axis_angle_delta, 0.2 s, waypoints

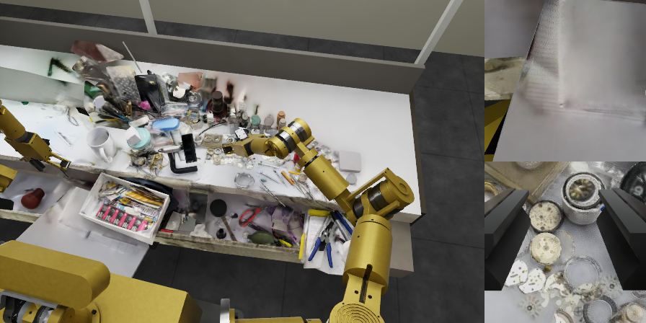R 610 -71 60, 45 47 -76, 70 -72 -3, 39. L 354 480 66, 1 0 -100, 0 -100 0, 91. Camera -43 -263 1099, 49 11 -87, 23 -97 0

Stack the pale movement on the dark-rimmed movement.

right position: -0.8 -0.9 -0.3; rotation: 0.52 -0.56 0.64 3.9; gripper: 4.0
left position: 0.0 0.0 0.0; rotation: 0.54 0.13 0.83 0.1
